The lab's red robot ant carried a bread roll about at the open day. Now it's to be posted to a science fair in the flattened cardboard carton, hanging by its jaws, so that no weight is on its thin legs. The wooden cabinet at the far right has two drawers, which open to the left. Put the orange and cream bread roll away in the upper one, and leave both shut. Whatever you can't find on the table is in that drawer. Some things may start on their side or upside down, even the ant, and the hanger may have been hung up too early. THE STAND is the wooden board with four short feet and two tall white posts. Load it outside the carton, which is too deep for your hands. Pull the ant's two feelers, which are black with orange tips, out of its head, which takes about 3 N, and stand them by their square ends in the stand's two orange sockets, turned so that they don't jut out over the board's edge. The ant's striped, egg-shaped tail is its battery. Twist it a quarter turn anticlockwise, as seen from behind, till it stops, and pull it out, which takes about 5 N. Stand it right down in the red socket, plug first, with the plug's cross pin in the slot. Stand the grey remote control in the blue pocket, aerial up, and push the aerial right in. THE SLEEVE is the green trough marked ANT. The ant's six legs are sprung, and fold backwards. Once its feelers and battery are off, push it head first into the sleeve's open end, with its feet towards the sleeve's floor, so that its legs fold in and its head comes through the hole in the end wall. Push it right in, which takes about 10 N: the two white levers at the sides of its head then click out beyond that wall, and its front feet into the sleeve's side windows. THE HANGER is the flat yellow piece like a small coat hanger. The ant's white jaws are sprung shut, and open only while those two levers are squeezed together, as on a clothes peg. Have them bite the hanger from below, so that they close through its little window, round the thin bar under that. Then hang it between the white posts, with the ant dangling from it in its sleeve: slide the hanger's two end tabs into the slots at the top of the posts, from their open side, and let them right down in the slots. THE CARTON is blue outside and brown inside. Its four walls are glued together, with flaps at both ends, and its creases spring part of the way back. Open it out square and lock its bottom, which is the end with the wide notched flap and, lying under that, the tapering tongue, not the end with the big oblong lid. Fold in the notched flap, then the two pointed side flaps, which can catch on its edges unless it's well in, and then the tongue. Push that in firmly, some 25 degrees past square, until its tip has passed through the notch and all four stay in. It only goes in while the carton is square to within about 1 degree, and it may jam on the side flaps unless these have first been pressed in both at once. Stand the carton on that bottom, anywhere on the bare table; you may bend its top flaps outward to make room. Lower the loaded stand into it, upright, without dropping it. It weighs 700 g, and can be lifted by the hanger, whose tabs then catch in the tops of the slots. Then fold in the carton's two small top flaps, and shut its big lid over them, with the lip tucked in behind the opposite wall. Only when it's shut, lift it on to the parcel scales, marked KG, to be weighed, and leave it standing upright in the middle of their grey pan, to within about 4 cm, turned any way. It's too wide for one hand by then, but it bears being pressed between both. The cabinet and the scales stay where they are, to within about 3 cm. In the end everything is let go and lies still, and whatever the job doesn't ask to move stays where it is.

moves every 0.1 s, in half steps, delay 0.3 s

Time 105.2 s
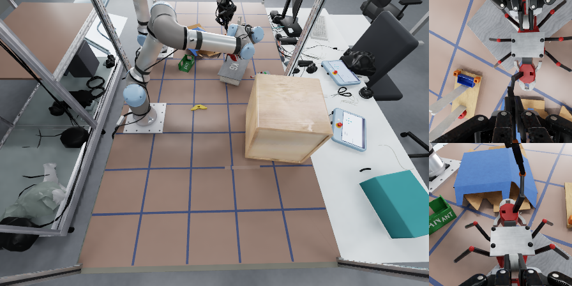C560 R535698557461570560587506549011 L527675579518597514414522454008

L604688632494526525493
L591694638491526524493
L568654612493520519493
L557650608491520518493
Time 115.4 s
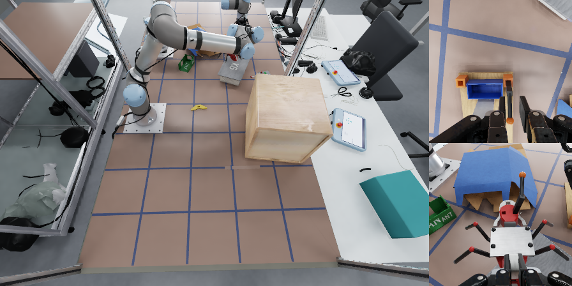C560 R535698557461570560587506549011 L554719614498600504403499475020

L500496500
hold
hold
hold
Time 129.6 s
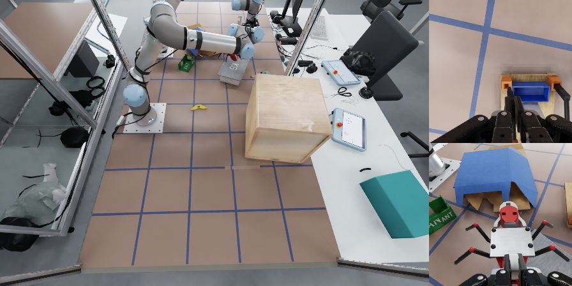C560 R535698557461570560587506549011 L573721618498600507403500475008

hold
hold
hold
hold
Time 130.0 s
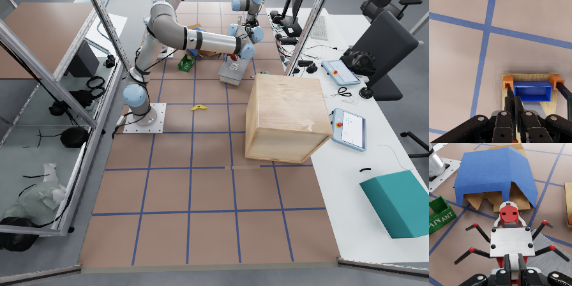C560 R535698557461570560587506549011 L573722619499600507403500475008

L499502498
L500504500498500501493
L500506500
L500508500
L501508502496498502493
L501508502
L501508502
L503506501
L503506501496500500493
L503504501
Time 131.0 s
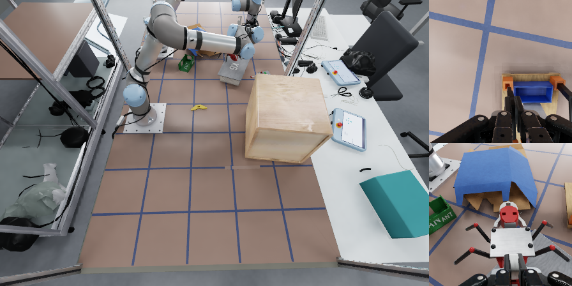C560 R535698557461570560587506549011 L573723619498600506403499475008

hold
hold
hold
hold
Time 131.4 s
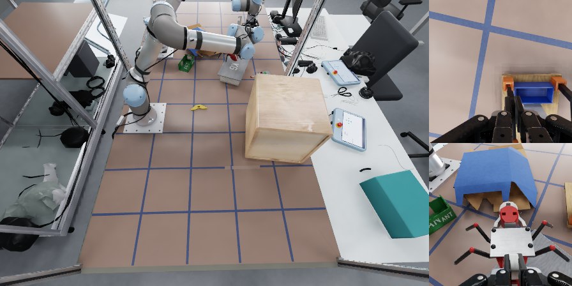C560 R535698557461570560587506549011 L573724620498600504403499475008

hold
hold
hold
L499502498
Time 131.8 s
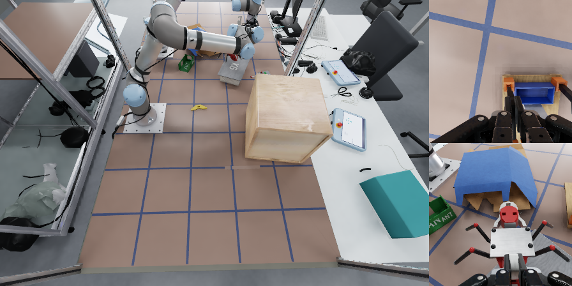C560 R535698557461570560587506549011 L573724620498600504403499475008

hold
L499506498
L499508498
L497506499
L497506499
L497508499
L499508498
L499508498
L500506500
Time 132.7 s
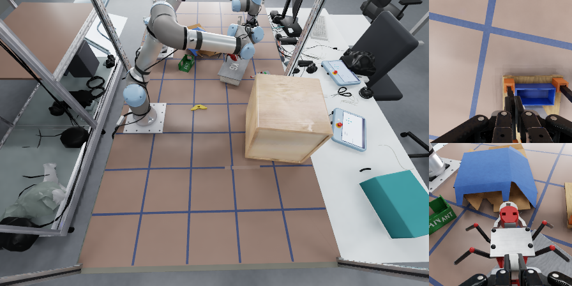C560 R535698557461570560587506549011 L573725619498600503403499475008

L500504500
hold
hold
hold
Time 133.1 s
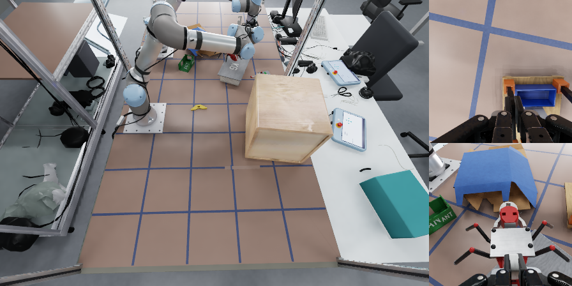C560 R535698557461570560587506549011 L573725619498600503403499475008

L497502499
L499504498
L499506498
L500506500
L500504500
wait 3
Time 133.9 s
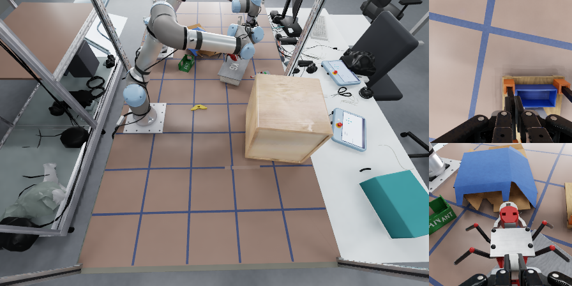C560 R535698557461570560587506549011 L573726619498600504403499475008

hold
L500502500
L500504500
L500506500
L500508500
L500508500
L500508500
L500508500
L500508500
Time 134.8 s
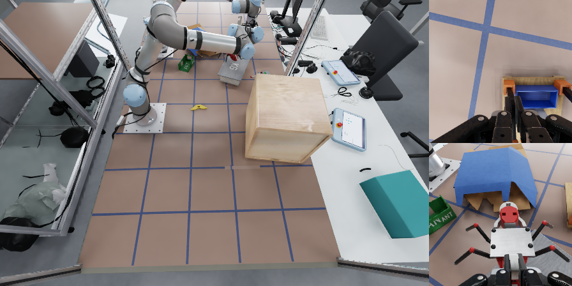C560 R535698557461570560587506549011 L573727619498600504403499475008

L500508500
L500508500
L500506500
hold
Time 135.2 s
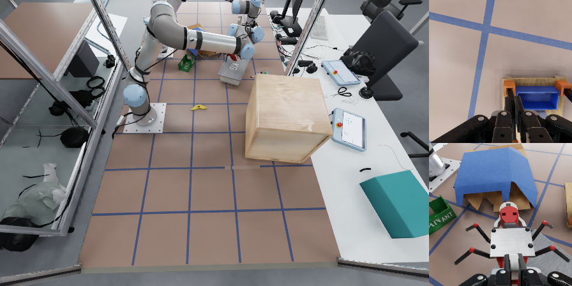C560 R535698557461570560587506549011 L573728619498600504403499475008

hold
hold
hold
hold
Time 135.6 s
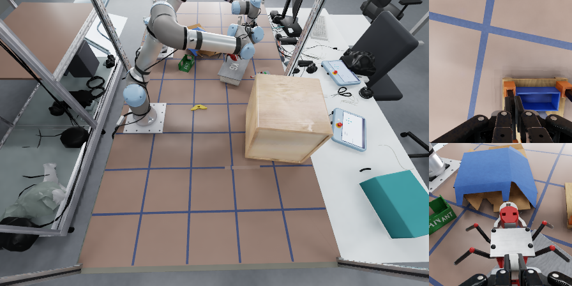C560 R535698557461570560587506549011 L573729619498600504403499475008

L500500500500500500514
L500500500500500500512
L500500500500500500512
L500500500500500500512
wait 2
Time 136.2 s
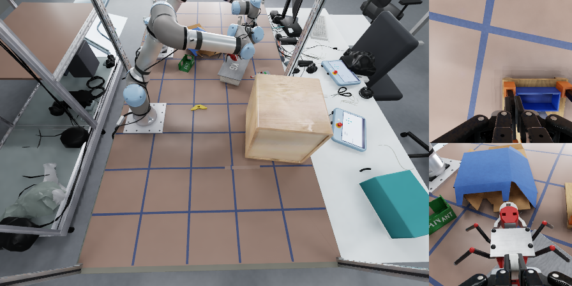C560 R535698557461570560587506549011 L573729619498600504403499475012

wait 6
L500488500
L500476500
L499464498
L502452499
L502456499
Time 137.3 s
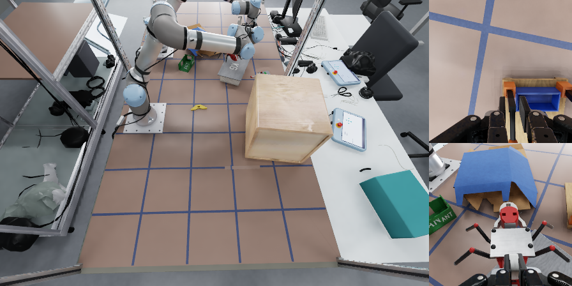C560 R535698557461570560587506549011 L573729619498600504403499475020

L504454498
L503452496
L503448496
L503446496
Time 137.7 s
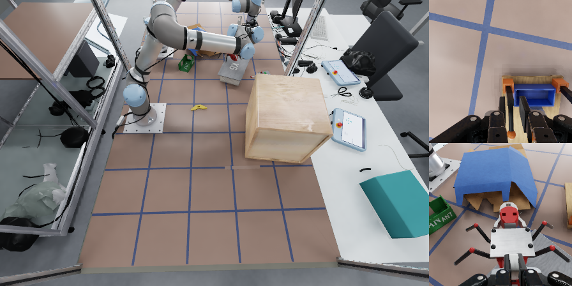C560 R535698557461570560587506549011 L573725619498600504403498475020

L501454497
L502466499
L502478499
L502484499
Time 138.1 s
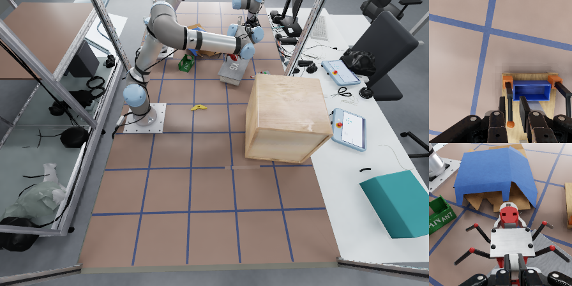C560 R535698557461570560587506549011 L573720619498600504403498475020

L502490499
L502492499
L502492499
L500494500
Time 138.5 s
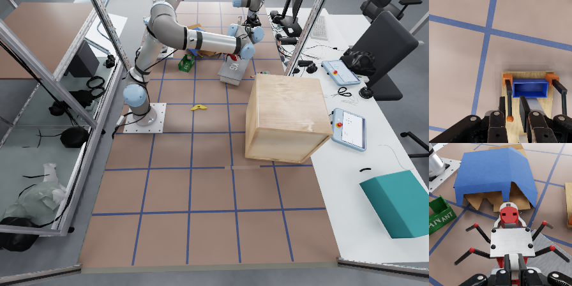C560 R535698557461570560587506549011 L573717619498600504403498475020

hold
hold
hold
hold
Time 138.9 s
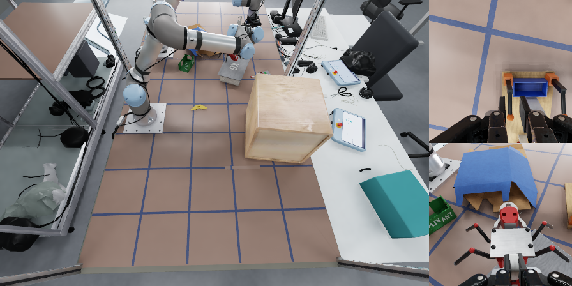C560 R535698557461570560587506549011 L573716619498600504403499475020

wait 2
R498500501502498499490
R494498505506494493490
R488494512510488484490
R482488522516478473490
R472480531523468459490
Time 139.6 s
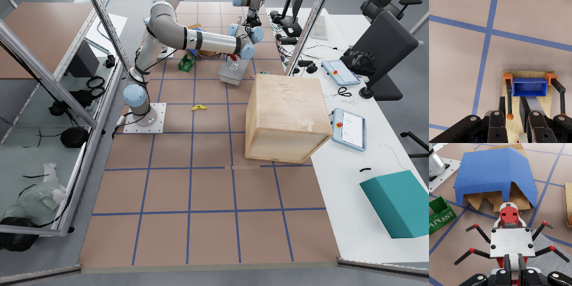C560 R535698557461570560587506549011 L573716619498600504403499475020

R463474539528460447490
R453470546532450436490
R445466552537444428490
R436460557540438420490
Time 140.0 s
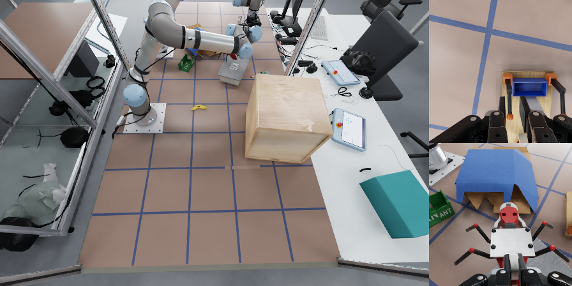C560 R533697559463570561583494556011 L573716619498600504403499475020

R428458558542434414490
R421454557542430410490
R415452555542428405490
R410450553541428403490
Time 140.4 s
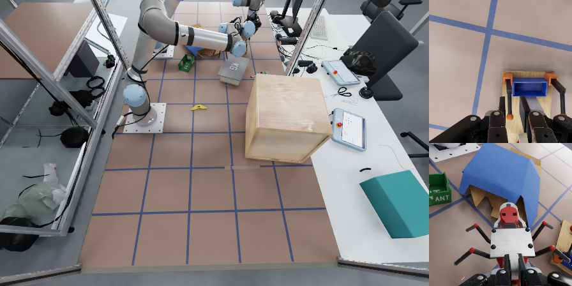C560 R527693565470570564562464569011 L573716619498600504403499475020

R408450548539428404490
R406452544538432407490
R408454539534436411490
R411456535532440418490
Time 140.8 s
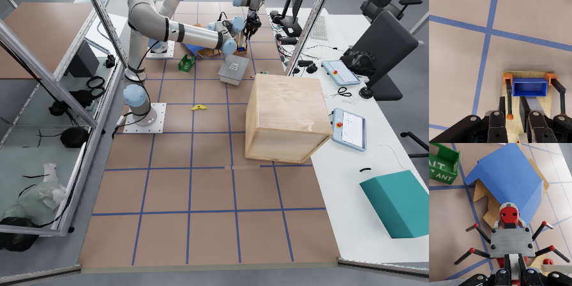C560 R518688572477569569520434573011 L573716619498600504403499475020

R417460530527448426490
R427466523523454436490
R440472517517464448490
R455480512513474463490
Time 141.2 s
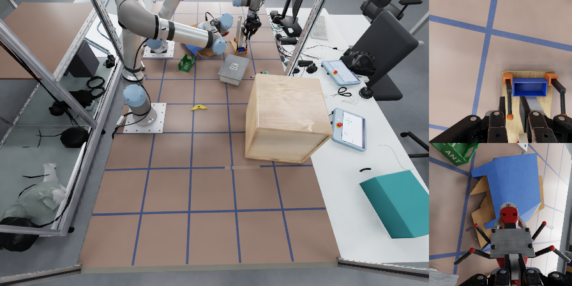C560 R507682577483566573475425561011 L573716619498600504403499475020

R470486507509484476490
R483492506507490486490
R490494502503494492490
R495496503
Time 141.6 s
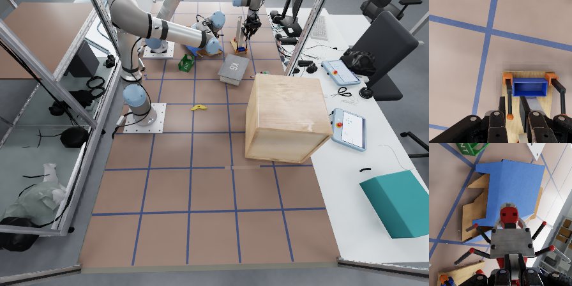C560 R499679579486563576449430549011 L573716619498600504403499475020

R496498502
hold
hold
hold
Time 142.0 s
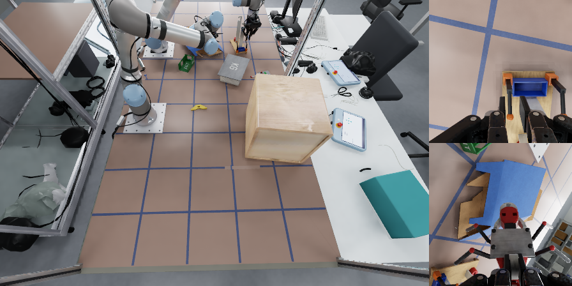C560 R498678579486563577444431546011 L573716619498600504403499475020

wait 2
L499500498501498502500
L497496495501492502500
L493492490500484504500
L488484484500474509500
L483476477499462512500
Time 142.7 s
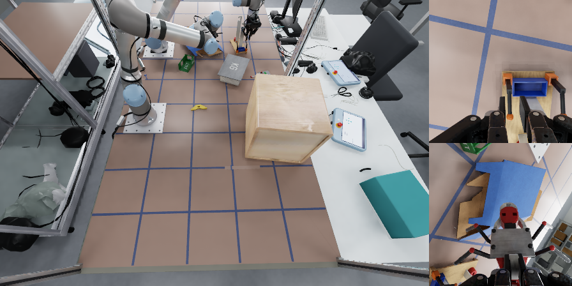C560 R498678580486563577444431546011 L573716619498600504403499475020

L477468471499452516500
L472462464500444520500
L466454461502436523500
L460448457503430525500
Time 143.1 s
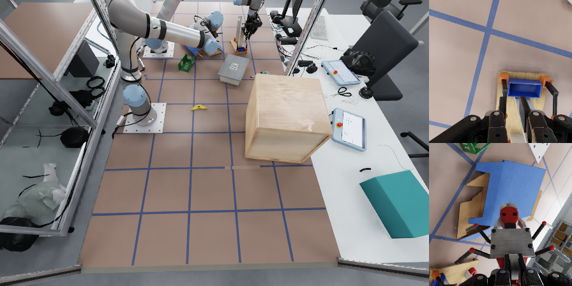C560 R498678579486563577444431546011 L572715617494600503406496465020

L452440454506426528500
L447434452509422529500
L442430452512420530500
L439428451514420531500
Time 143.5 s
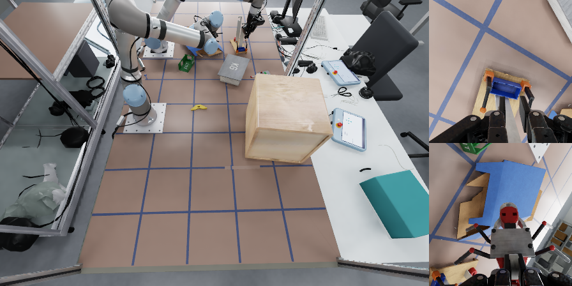C560 R498678579486563577444431546011 L568709613485599501419488442020

L438426452517422532500
L436426453519424531500
L437426455519430531500
L440430457521436530500
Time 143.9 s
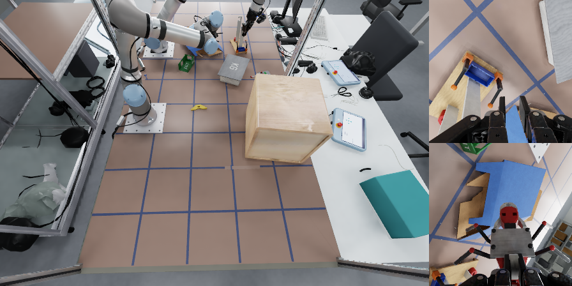C560 R498678579486563577444431546011 L561701608473596498444483419020

L445436462519442526500
L452444467517450523500
L459454475516460519500
L471466480513472514500
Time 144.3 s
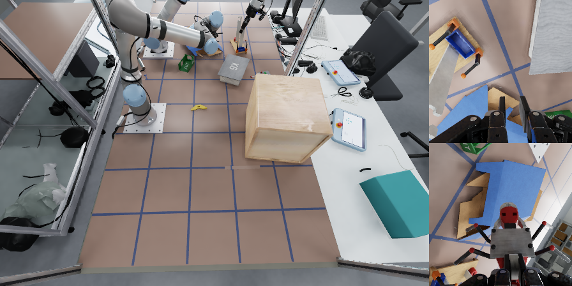C560 R498678579486563577444431546011 L554692602461592496473484405020

L481478487509482509500
L489488492504490505500
L494494496
L496498497
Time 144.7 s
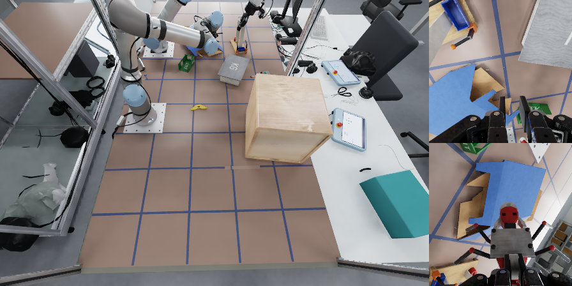C560 R498678579486563577444431546011 L549686599454589494492490401020

hold
hold
L496496495501496502500
L488486488507488506500
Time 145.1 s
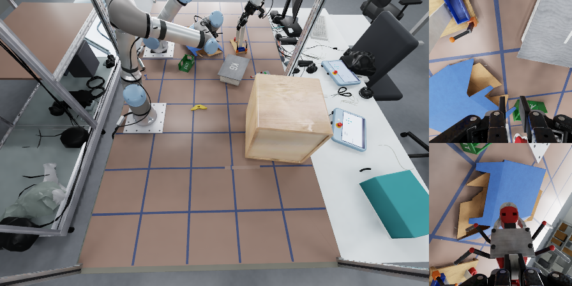C560 R498678579486563577444431546011 L548685599453588494495491401020

L475470474513474514500
L460454461523458520500
L447440448531444528500
L435430442538436533500
L429424438543434535500
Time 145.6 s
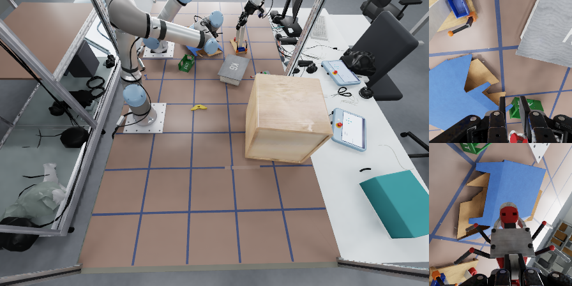C560 R498678579486563577444431546011 L546684597451587494501493400020

L428426441546436536500
L433432447541444531500
L448448460534456526500
L465466472523472516500
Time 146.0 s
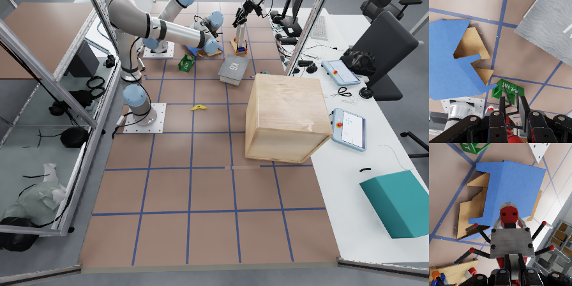C560 R498678579486563577444431546011 L539675590442581493525509404020

L480482485513484509500
L489492492507492506500
L496498497
hold
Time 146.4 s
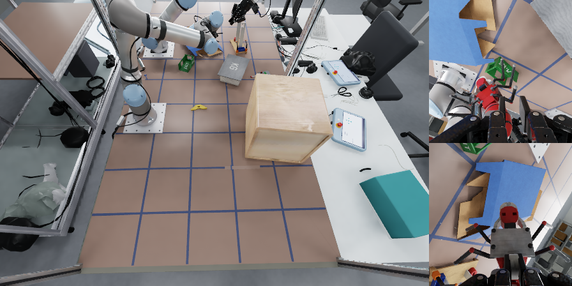C560 R498678579486563577444431546011 L532668585435576492542527413020

hold
hold
L496500497503498501500
L487494491510488507500
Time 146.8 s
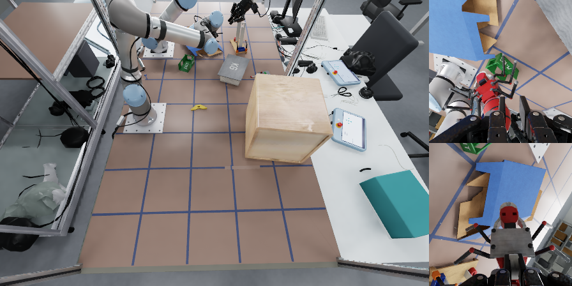C560 R498678579486563577444431546011 L531667584434575492543529415020

L470486483520478515500
L454476473533464522500
L441468464545454530500
L433462461553450533500
